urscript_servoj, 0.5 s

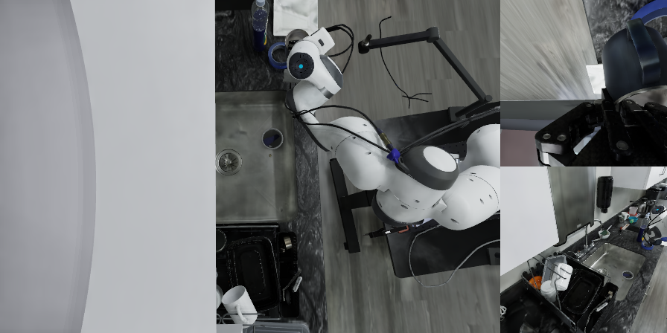R joints 16 65 -68 -112 32 150 51, 377 -564 164, -30 -60 -74, 93 -37 -8, 8. Camera 667 31 1205, -1 -18 -98, -99 15 -1
servoj([0.2772, 1.1411, -1.1884, -1.9620, 0.5563, 2.6163, 0.8877])
rq_move(231)

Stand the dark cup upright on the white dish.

servoj([-0.2543, 1.2352, -1.0572, -1.4460, 0.5373, 2.5210, 0.8762])
rq_move(255)
